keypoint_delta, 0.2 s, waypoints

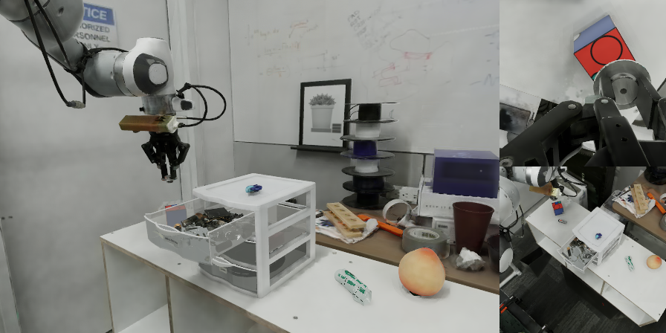R -231 178 849, 0 99 13, -96 -4 27, 24. Camera 339, -1 19 98, 100 4 0

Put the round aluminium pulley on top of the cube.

R498496527485499503531502491
